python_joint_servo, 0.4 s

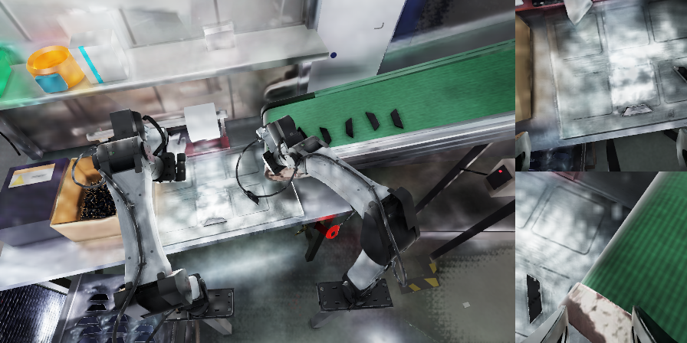R joints 30 95 80 -38 5 -7, 387 -20 191, 57 23 -79, 54 -83 15, 43. L joints 14 76 99 -85 5 11, 270 279 311, 46 2 -89, 3 -100 -1, 98. Camera -150 43 917, 55 -1 -83, -5 -100 -2
right.servo_j([0.526, 1.651, 1.405, -0.671, 0.087, -0.123])
right.gripper.move(0.043)
left.servo_j([0.242, 1.335, 1.724, -1.483, 0.093, 0.187])
left.gripper.move(0.098)

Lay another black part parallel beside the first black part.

right.servo_j([0.333, 1.740, 1.672, -0.862, 0.152, -0.206])
